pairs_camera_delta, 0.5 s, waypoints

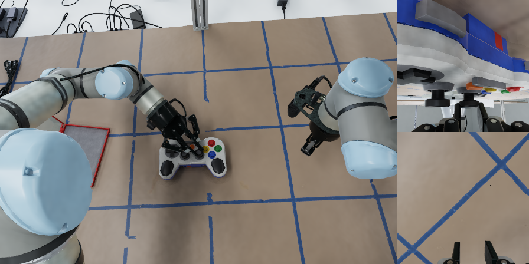R 301 37 736, 6 42 91, 68 -68 27, 30. L -4 54 796, 69 72 11, 68 -69 27, 22. Camera 823, -6 -41 -91

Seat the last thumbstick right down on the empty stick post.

R: position x=+0 y=+0 z=+0 grip=-1 | L: position x=-1 y=-5 z=-11 rotation rx=-0.1 ry=+0.0 rz=+0.0 grip=+15
